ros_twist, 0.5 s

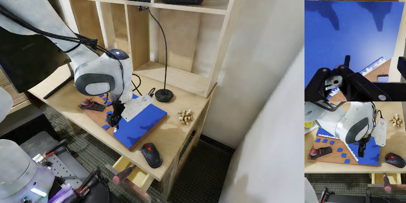R 378 -99 92, 2 12 -99, -100 10 -1, 77. Camera 82 -477 616, 61 44 -65, 58 -82 -1

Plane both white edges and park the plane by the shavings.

twist: {linear: {x: 0.007, y: 0.140, z: 0.016}, angular: {x: -0.06, y: 0.00, z: 0.26}}
gripper: {position: 0.077}
